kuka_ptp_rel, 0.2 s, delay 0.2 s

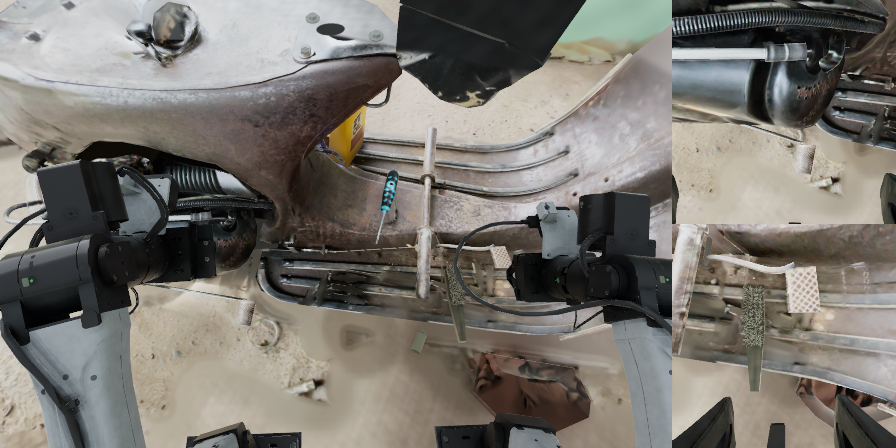R joints -9 67 75 -74 -5 -8, 247 -255 490, 41 1 -91, 0 -100 -2, 50. L joints 14 76 99 -83 6 10, 275 278 571, 50 2 -86, 3 -100 0, 98. Camera 37 52 1068, 48 -1 -88, -4 -100 -1

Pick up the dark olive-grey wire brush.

R: PTP_REL {A1 2.90, A2 -3.14, A3 -7.33, A4 3.31, A5 1.68, A6 2.61}
R: GRIP(49.9)
